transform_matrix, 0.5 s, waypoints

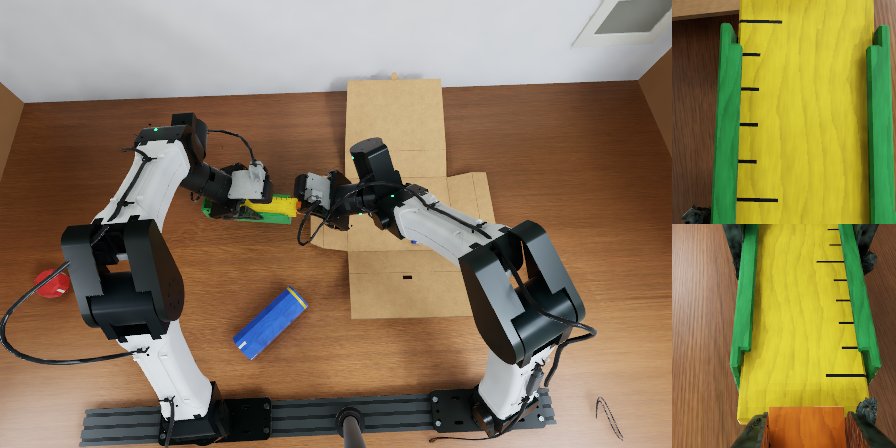R 384 76 109, 14 87 -48, 99 -12 7, 20. L 397 170 87, -3 -57 -82, -99 12 -4, 47. Camera 68 20 797, 37 -1 -93, -4 -100 -1
right matrix: -0.003 0.990 0.143 0.384 0.486 -0.124 0.865 0.076 0.874 0.072 -0.481 0.109; gripper: 0.020
left matrix: -0.123 -0.992 -0.032 0.397 -0.811 0.119 -0.572 0.170 0.571 -0.045 -0.820 0.087; gripper: 0.047

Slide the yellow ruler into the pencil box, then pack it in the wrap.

right matrix: -0.014 0.988 0.152 0.385 0.486 -0.126 0.865 0.089 0.874 0.086 -0.479 0.113; gripper: 0.018
left matrix: -0.124 -0.992 -0.034 0.395 -0.814 0.122 -0.568 0.169 0.568 -0.043 -0.822 0.086; gripper: 0.037
